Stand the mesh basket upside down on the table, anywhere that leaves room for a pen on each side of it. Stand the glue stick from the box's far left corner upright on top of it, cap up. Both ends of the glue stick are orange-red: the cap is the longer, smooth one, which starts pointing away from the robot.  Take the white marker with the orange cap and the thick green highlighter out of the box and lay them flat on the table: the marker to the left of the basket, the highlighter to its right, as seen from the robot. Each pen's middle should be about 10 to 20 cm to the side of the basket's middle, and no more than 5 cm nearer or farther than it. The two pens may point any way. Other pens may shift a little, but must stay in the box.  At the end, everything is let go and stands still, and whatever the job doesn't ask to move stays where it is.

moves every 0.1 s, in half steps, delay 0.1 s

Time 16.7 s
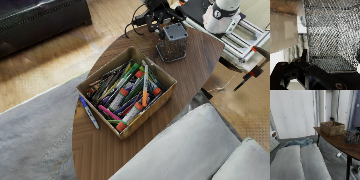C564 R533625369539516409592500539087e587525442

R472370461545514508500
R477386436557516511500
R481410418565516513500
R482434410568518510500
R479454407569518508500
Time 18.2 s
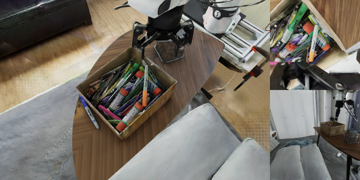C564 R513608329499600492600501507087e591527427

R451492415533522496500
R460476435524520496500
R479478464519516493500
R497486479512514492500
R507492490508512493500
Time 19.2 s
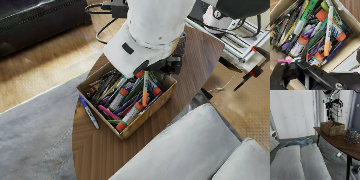C564 R505609315498599513600502498087e572543406

R510500502503502495500
R505502503
hold
hold
hold
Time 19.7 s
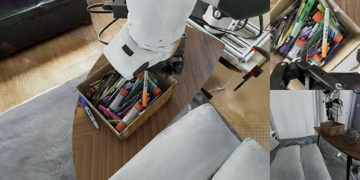C564 R506609315500599515600501496087e572544405

hold
hold
hold
hold
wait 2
R499512506500500500460
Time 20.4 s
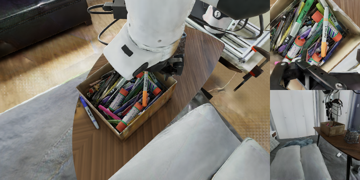C564 R506609315501599514600500496087e571544405

R500524509500500500460
R499556517500500500460
R498584523499500502460
R496594527499498502462
R501592531499500502471
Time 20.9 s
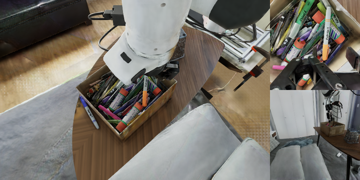C564 R505618316501599515600499496047e571544405

R504574530497500501481
R505560527496500503490
R507542523
R510528522
R509514518
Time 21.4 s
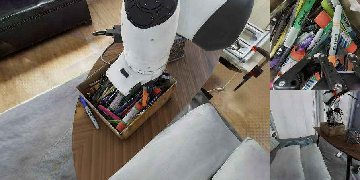C564 R504630318502599515600499496027e570544406

R510504516
R508500515
R507500514
R507500514
R506500511
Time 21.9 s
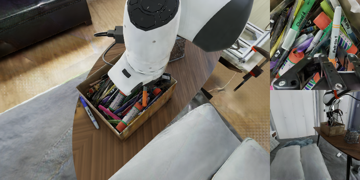C564 R505631319501599515600499497027e571543407

R508502512
R510504511
R510506507
R507506503
R504506500
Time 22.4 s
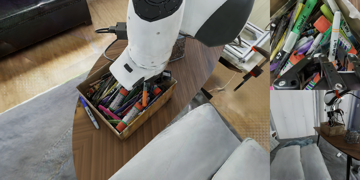C564 R505630321500599514600501497027e572541409

R501506498
R499504497
R499504497
R499504497
R499504497
R499504497
R499504497
R499504497
R499504497
R499504497
R499504497501500498472
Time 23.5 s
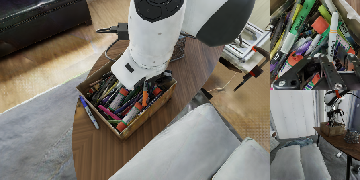C564 R506630321500599514600500496027e573541409

R497502496501500498472
R499504497501500498475
R504506497503498499484
R506506496503498499489
R506506496503498499489
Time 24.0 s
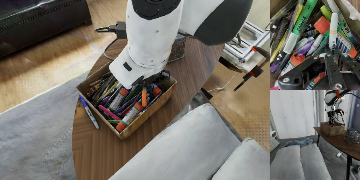C564 R505630321500599513600501496011e572541409

R506506496503498499489
R506506496
R506506496
R506506496
R506506496
R506506496
R506506496
R506498496
R505492498
R507472499
R507454499
R504422497
R497390496
R495386497
R494394499
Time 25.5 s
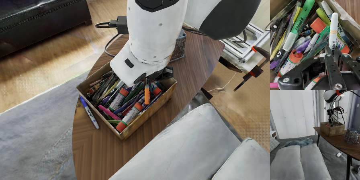C564 R506623321501599515600499496011e573541409

R497424501
R499448502
R499466502
R501472503
R499474502
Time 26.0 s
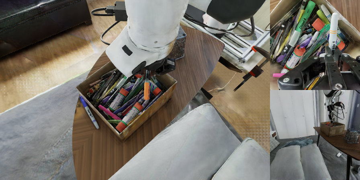C564 R506615320501599515600500495011e573541409

R499472502
R498474504
R498480504
R499488506
R499496506
R500500504
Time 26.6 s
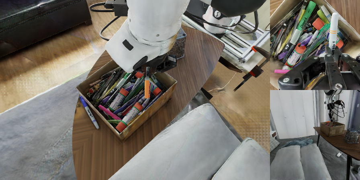C564 R506612320500599514600500497011e573541409

R500504504
R501504503
R501504503
R502504501
R502504501
R502504501
hold
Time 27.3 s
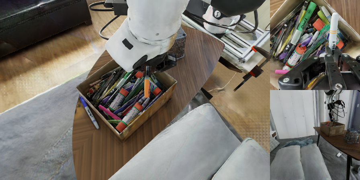C564 R506612321500599514600500497011e574540409

hold
hold
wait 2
R515500507497504501490
R530502516495508502490
R571504537488518503490
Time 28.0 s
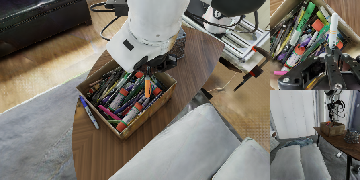C564 R507612321501599514600500497011e575539411

R606506561481530507490
R637506584478538510490
R657508604477542511490
R662518611477542511490
R657534613479542512490
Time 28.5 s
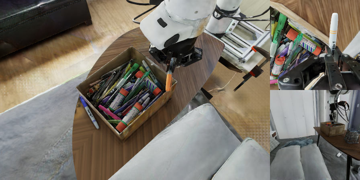C564 R528613329501600501598499478011e593528426

R639558600481538513490
R621576585482534511490
R591602565484528510490
R568622547487524509490
R543626531490518507490
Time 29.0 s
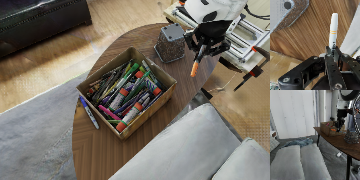C564 R548625342497600491592499461011e613522443

R532620517493514506490
R518592504496508505490
R511568492496506503490
R507542481
R505528476
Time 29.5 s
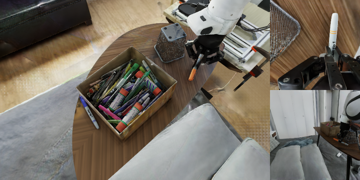C564 R553644349494599488590500455011e615523444

R505516476
R505510476
R505506476
R505504476
R504504478
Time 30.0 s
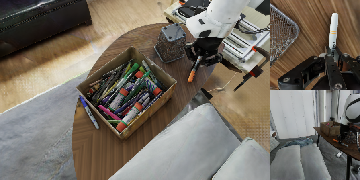C564 R553646349494599487589500455011e614522443

R504504478
R503504479
R500502485
R496500489
R492498494
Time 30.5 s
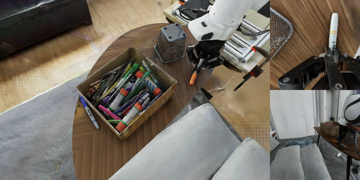C564 R555647346493599487589500455011e613523442

R492496498
R493498501
R496498503
R500500504
R500500504
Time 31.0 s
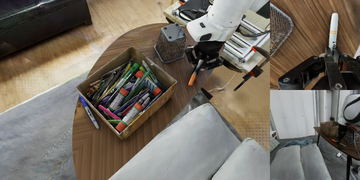C564 R554646345493599487589500454011e612523441

R500500504
R500500504
R500500504
R500500504
R502500505
R502500505
R501498503
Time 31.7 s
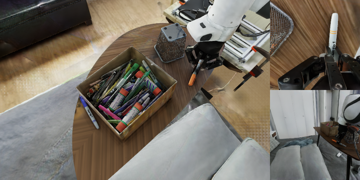C564 R553647345493599487589500455011e612523441

hold
hold
hold
R499498502500500500514
R499498502500500500512
R500498500500500500512
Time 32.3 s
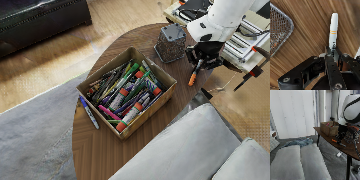C564 R554647346493599487589500455018e612523441

hold
hold
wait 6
R501490503
R501480503
R492446498
